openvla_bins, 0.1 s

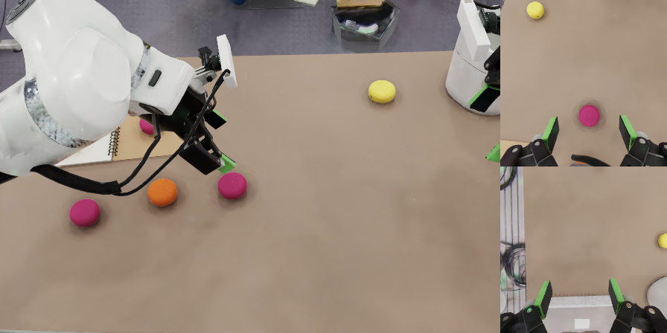R 289 -42 620, -28 59 76, 3 -78 62, 81. L -37 -31 767, 57 42 70, 19 77 -62, 82. Camera 694, -8 -62 -78

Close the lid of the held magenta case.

done
